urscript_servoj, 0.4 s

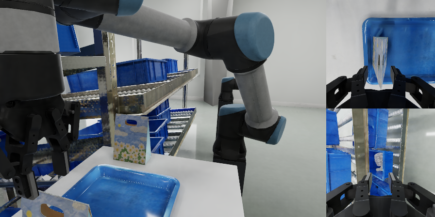R joints -88 -107 100 -81 -134 183, 21 -240 334, 69 0 -72, -72 0 -69, 32. L joints -121 -50 43 -82 -90 60, 275 1321 194, 0 -1 -100, -1 -100 1, 42. Camera 59 1494 346, 28 -92 -26, -96 -29 0
servoj([-1.5303, -1.8654, 1.7533, -1.4211, -2.3311, 3.1974]) # right
rq_move(160) # right
servoj([-2.1116, -0.8766, 0.7457, -1.4362, -1.5749, 1.0438]) # left
rq_move(128) # left

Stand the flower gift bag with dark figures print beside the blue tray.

rq_move(161) # right
servoj([-2.1146, -0.8889, 0.8335, -1.5119, -1.5758, 1.0579]) # left
rq_move(157) # left
